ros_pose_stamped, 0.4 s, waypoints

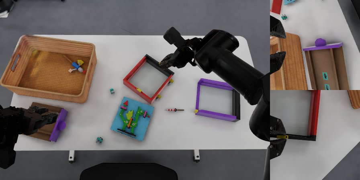R 627 -142 63, 28 42 -86, 85 -53 1, 8. L 347 297 161, 47 -16 -87, 34 94 0, 31. Camera 146 -6 872, 39 -1 -92, 2 -100 2
right_pose: {position: {x: 0.6271, y: -0.1419, z: 0.0630}, orientation: {x: -0.843, y: -0.470, z: -0.233, w: 0.122}}
right_gripper: {position: 0.0081}
left_pose: {position: {x: 0.3470, y: 0.2972, z: 0.1611}, orientation: {x: 0.165, y: 0.952, z: -0.042, w: 0.253}}
left_gripper: {position: 0.0313}

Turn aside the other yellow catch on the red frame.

right_pose: {position: {x: 0.6268, y: -0.1412, z: 0.0633}, orientation: {x: -0.843, y: -0.471, z: -0.231, w: 0.120}}
right_gripper: {position: 0.0258}
left_pose: {position: {x: 0.3438, y: 0.2769, z: 0.1559}, orientation: {x: 0.106, y: 0.967, z: -0.045, w: 0.227}}
left_gripper: {position: 0.0356}
